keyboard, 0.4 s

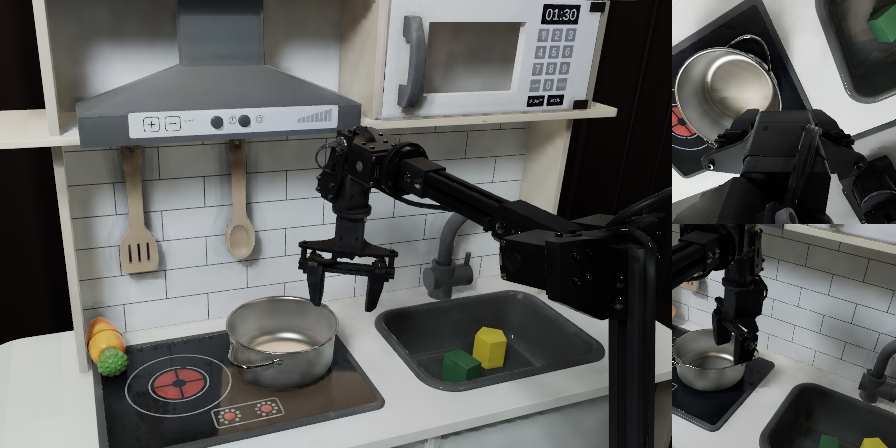R 21 322 611, -3 100 0, 100 3 -9, 45. Camera 419, 1 37 93, 100 -4 0

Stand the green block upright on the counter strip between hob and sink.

> d41 f20 q11 z2
